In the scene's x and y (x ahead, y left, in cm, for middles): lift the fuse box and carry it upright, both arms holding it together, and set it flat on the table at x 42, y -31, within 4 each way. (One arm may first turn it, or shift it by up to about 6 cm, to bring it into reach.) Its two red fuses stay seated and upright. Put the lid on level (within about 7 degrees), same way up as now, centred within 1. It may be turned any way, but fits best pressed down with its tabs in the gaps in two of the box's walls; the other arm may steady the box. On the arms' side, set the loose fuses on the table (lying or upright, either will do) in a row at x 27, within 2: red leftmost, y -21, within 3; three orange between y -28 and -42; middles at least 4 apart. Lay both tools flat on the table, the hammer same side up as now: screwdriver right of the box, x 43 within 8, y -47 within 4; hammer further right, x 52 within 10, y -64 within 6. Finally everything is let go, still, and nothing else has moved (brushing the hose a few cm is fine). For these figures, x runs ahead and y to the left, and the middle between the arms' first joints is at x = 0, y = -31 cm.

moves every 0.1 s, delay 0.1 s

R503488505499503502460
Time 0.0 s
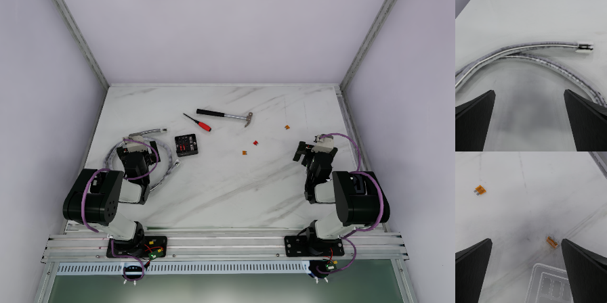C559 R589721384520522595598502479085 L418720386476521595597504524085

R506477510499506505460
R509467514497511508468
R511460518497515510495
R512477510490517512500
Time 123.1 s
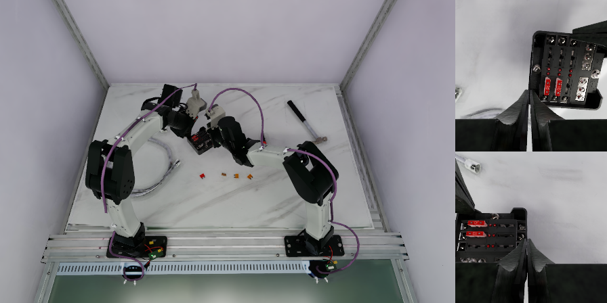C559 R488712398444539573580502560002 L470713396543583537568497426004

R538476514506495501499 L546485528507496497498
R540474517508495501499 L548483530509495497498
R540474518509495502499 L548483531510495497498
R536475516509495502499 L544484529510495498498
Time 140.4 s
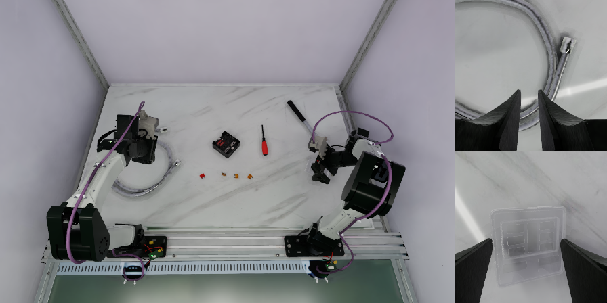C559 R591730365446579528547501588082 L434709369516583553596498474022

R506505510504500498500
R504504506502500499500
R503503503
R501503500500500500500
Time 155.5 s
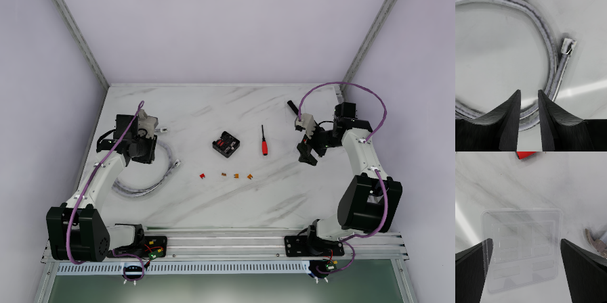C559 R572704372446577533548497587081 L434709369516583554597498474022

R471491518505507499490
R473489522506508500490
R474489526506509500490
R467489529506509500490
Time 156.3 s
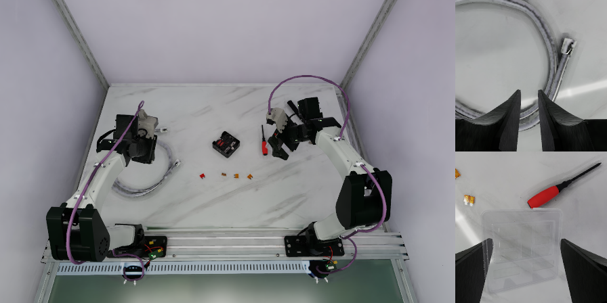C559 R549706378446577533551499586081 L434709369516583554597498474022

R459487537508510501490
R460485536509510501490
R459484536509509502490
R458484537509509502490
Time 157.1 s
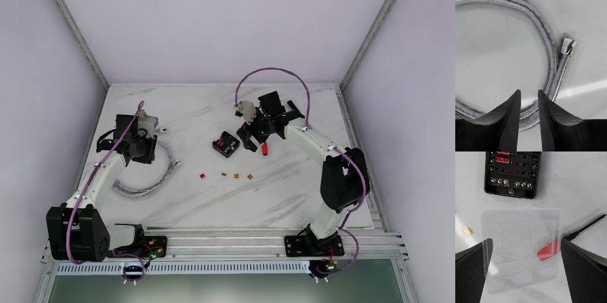C559 R524708388449578537556498583081 L434709369516583554597498474022

R457483533509509503490
R457484533509510503490
R462484530509509503490
R463489528508508503490
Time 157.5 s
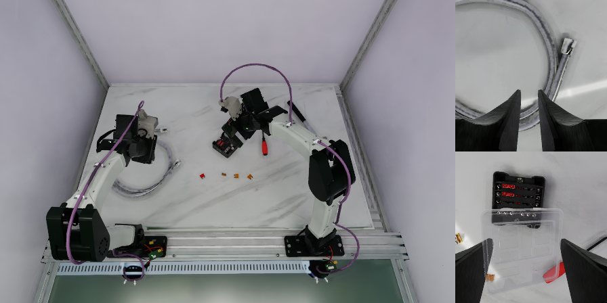C559 R512708393450577539558496581081 L434709369516583554597498474022

R467492526508508503490
R474491525508508503490
R480497521507507503490
R486499517507506503490
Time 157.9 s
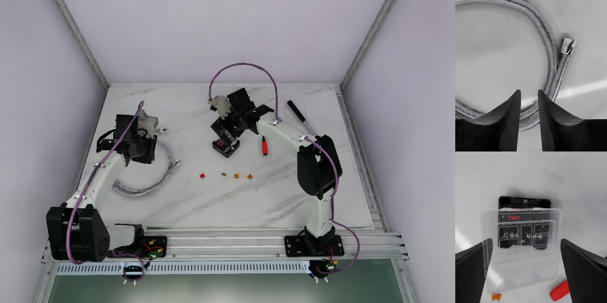C559 R504711396452578540561496580081 L434709369516583554597498474022

R489500518507506503490
R489500517507505503490
R491503513506504502490
R493504511505504501490
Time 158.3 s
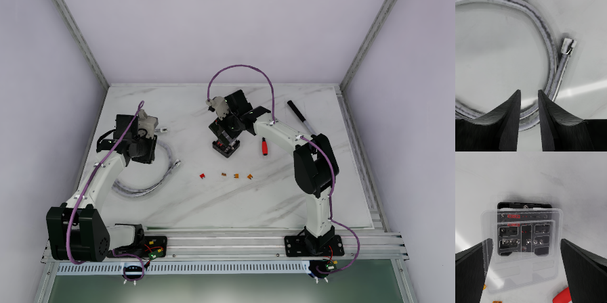C559 R502713397452577542562496578081 L434709369516583554597498474022

R495504509505504501490
R496504509505504501490
R496505509505504501490
R496504509505504501490
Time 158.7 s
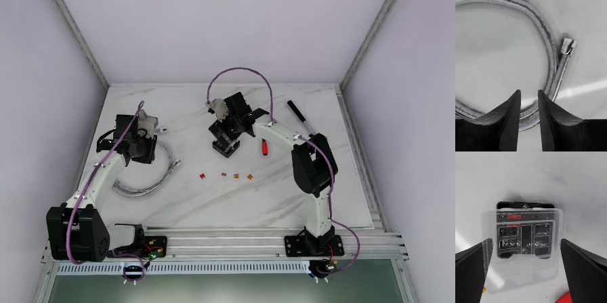C559 R503716396453578541562496578081 L434709369516583554597498474022

R495501510505504501490
R495499510505503502490
R494497511505503502490
R494496511505503502490
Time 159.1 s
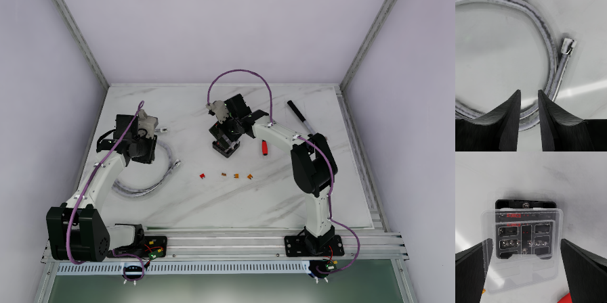C559 R503718396454579541562496578081 L434709369516583554597498474022

R494496511505503502490
R494495511505503502490
R494495511506503502490
R494494511506503502490
R494495511506503502490
R494495510505503502490
R495495510505503502490
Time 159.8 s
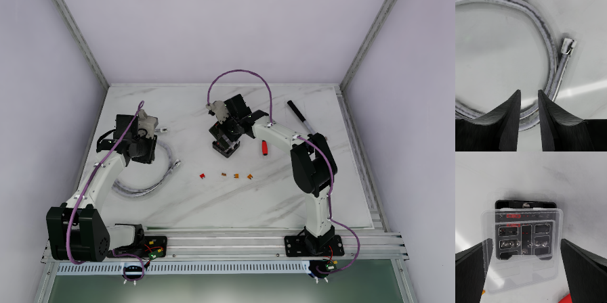C559 R503718396454579541562496578081 L434709369516583554597498474022

R495495510505503502490
R494495510505503502490
R495495510505503502490
R495495510505503502490
R494495510505503502490
R494495510505503502490
R494495510505503502490
R495495510505503502490
R495495510505503502490
R495495509505503501490
R496496508504503501490
R496497507504503501490
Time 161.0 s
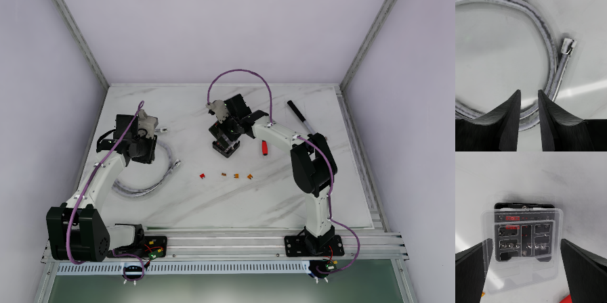C559 R503718397453578542563495578081 L434709369516583554597498474022

R496497507504503501490
R496497507504502501490
R497497507504502501490
R497497507503502501490
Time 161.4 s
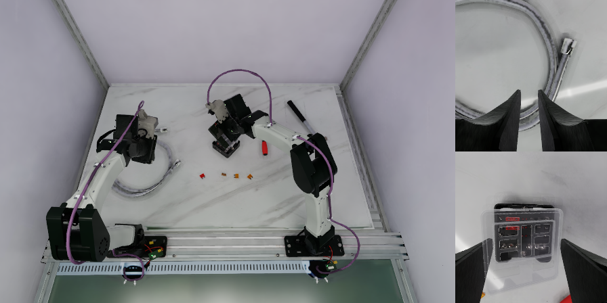C559 R502718397453577543563495577081 L434709369516583554597498474022

R497497507503502501490
R497502505502502500490
R496506504502502499490
R497507504501502499490
R497508504
R498507504501503499490
R498507505501503499490
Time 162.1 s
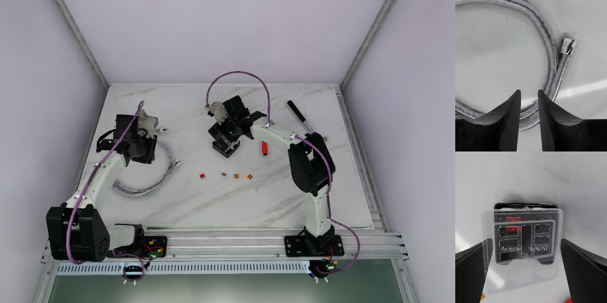C559 R502720397454579541563496578081 L434709369516583554597498474022

R498506505501503499490
R498507505
R498506505501502499490
R497503505
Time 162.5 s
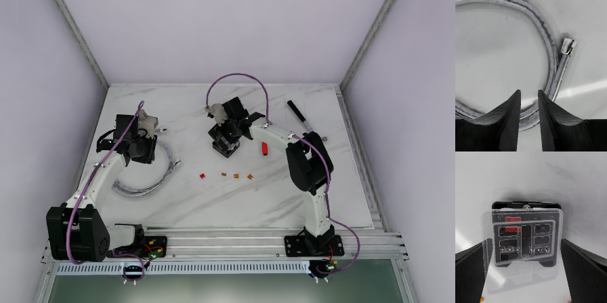C559 R502723396456580540563496577081 L434709369516583554597498474022

R497502505502502500490
R497499506503502500490
R497497506503502500490
R497496506503502500490
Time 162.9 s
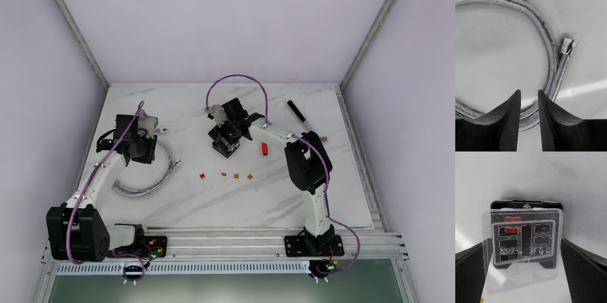C559 R502725396456581539563497577081 L434709369516583554597498474022

R497496506503502500490
R497496506503502501490
R497496506503502501490
R497496506503502500490
R497496506503502500490
R497496506503502500490
R497496506503502501490
R497496506503502501490
R497496506503502501490
R497496506503502501490
R497496506503502501490
R497496506503502501490
R497496505503501501490
R497496505503501501490
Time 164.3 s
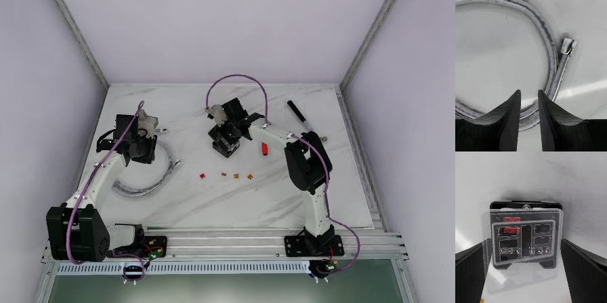C559 R502724397457581540564496577081 L434709369516583554597498474022

R497497504
R498498503
R498498503
R499498502
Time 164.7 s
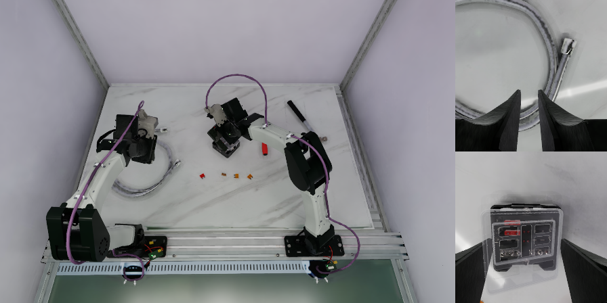C559 R502724397456580541564496577081 L434709369516583554597498474022

R499498502
R499498502
R499499502
R499499503
R499499503
R499499503
R499499503
R499499503
R499499503
R499498503
R499497503
R500497502
R500497502
R500497502
R500497502
R500497502
R500497502
R500497502
R500497502
R500497502
R500497502
R500497502
R500498501
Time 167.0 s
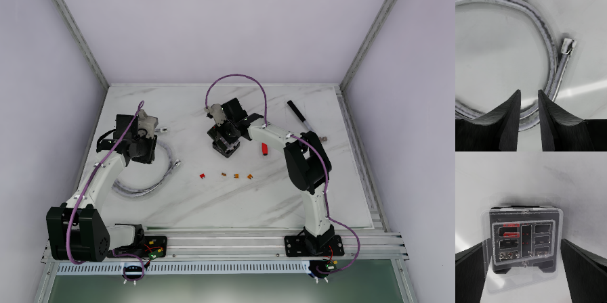C559 R501724398456580542564495576081 L434709369516583554597498474022

hold
hold
hold
R501500500500500500514
hold
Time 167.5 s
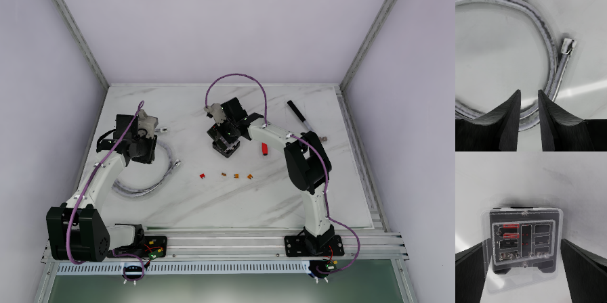C559 R501724398456579542564495576081 L434709369516583554597498474022

hold
hold
hold
hold
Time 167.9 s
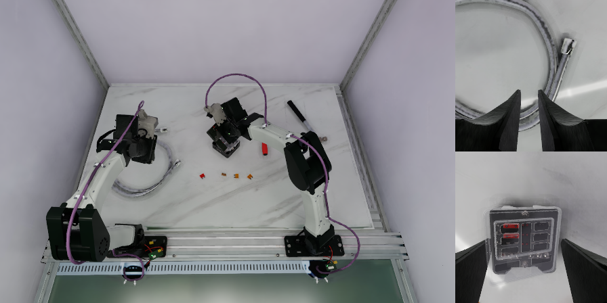C559 R501724398456579542564495576084 L434709369516583554597498474022

R500496500
R499493500502500501500
R499488500
R499483501503500502500
R500482501503500502500
R500480501504500502500
R500480501504500502500
R500480501504500502500
R500484501503500502500
R500487501
R501491500502500501500
R501497499500500500500
R501501498
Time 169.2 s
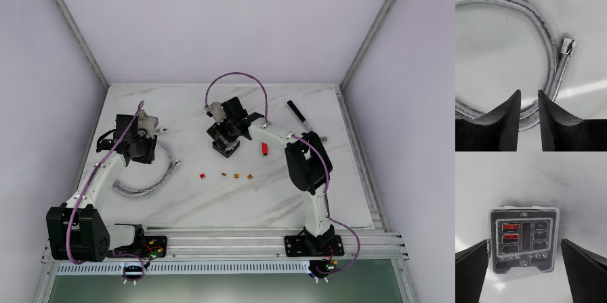C559 R501722398455578543564495576084 L434709369516583554597498474022

R501500499
R501500498
R501500499
R501500498
R501500499
R501500499
hold
R501500499
R501500499
R501500499
R501500498
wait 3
R501500499
R502500499
hold
hold
R501500498
R501500498
R501501498
R501500498
hold
R501500498
hold
R501492499501500501500
R500483500503500502500
R500474500504500503500
R500468500506500504500
R500472500505500503500
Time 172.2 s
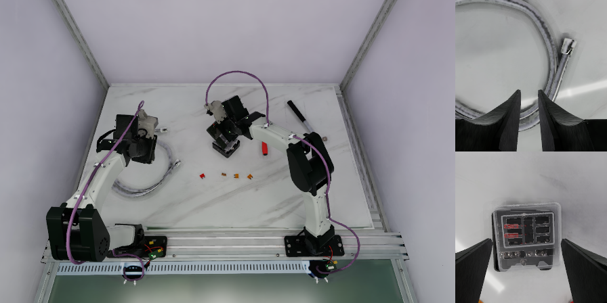C559 R501719399454576545565494576084 L434709369516583554597498474022

R501479499503500502500
R501496499
R501507498498500499500
R501511498498500498500
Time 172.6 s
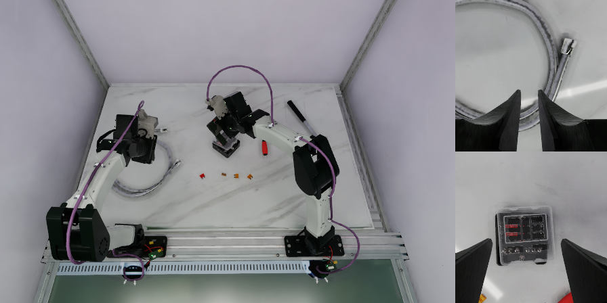C559 R501712399452573548565493576084 L434709369516583554597498474022

R501514498497500498500
R501517498496500497500
R501520498496500497500
R502523498495500497500
R502523498495500497500
R501523497495500497500
R501523497495500497500
R501523497495500497500
R502523498495500497500
R501523497495500497500
R501523497496500497500
R501523497496500497500
R502523498496500497500
R502523498495500497500
R501523497495500497500
R501523497495500497500
R501523497496500497500
R502523498496500497500
R501523498495500497500
R501523497495500497500
R501523497495500497500
R501522497496500497500
R502523498496500497500
R502523498496500497500
R502523498495500497500
R501522497495500497500
R501523497495500497500
R501523497496500497500
R501523498496500497500
R501523497495500497500
R502523499495500499460
R502524501494500500460
R502526503493500501460
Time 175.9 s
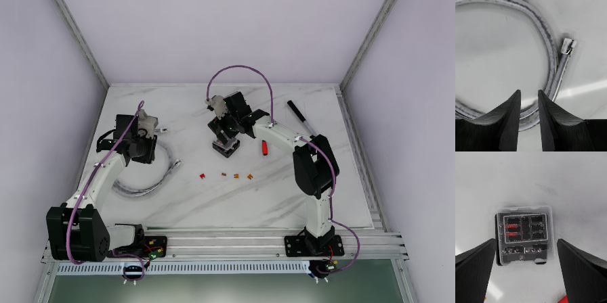C559 R501712399452573548565493576060 L434709369516583554597498474022

R502528503492500503480
R501529502492499502484
R499528501493499501494
R497526499494499500500
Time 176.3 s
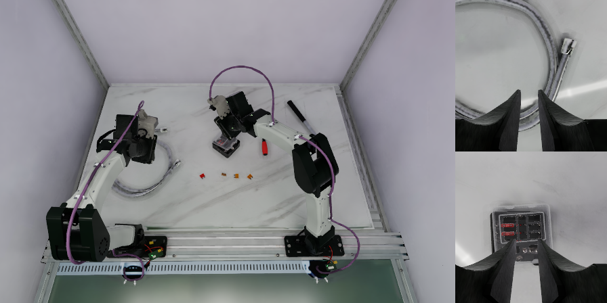C559 R502715400452574546565496575027 L434709369516583554597498474022

R496525498494499500500
R496522498495499500500
R496520498495499501500
R496518498496499501500
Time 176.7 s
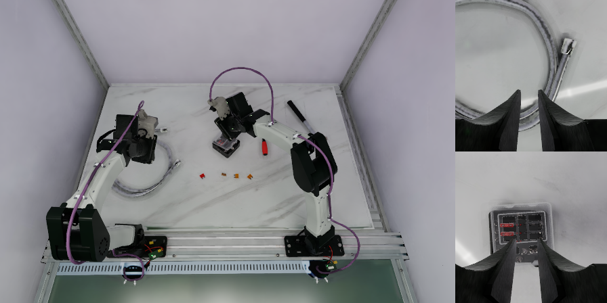C559 R502717400452575545565497576026 L434709369516583554597498474022

R496518498496499501500
R497518499496499500500
R497518498496499500500
R497519498496499500500
R497519498496499500500
R497519498496499500500
R497519498496499500500
R497519498496499500500
R497518498496499500500
R498513498497500500500
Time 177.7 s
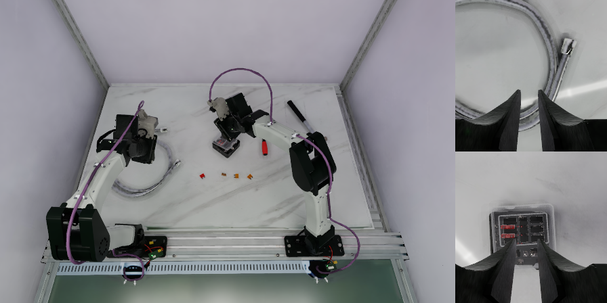C559 R502719400451576544565498576026 L434709369516583554597498474022

R499506499
hold
hold
hold
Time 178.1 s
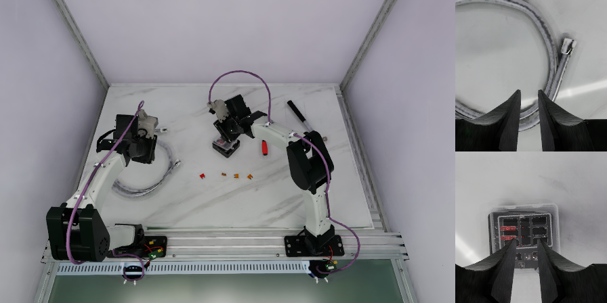C559 R501721400451576542565499576026 L434709369516583554597498474022

hold
R501502497499500500500
R502503496498499499500
R502505494497499499500
R502505494497499498500
R502507492496499497500
